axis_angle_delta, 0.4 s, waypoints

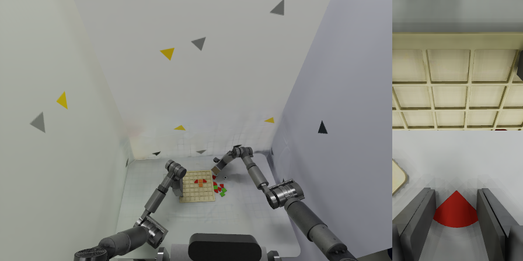R 673 -43 16, 22 30 -93, 78 -62 -2, 26. L 511 177 18, 2 -14 -99, 99 10 0, 80. Camera -55 51 1262, 64 3 -76, 4 -100 -1

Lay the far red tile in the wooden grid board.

right position: 0.0 -0.1 3.3; rotation: -0.91 0.23 0.34 0.2; gripper: 2.3
left position: 0.0 0.0 0.0; rotation: 0.68 -0.37 -0.63 0.6; gripper: 8.0
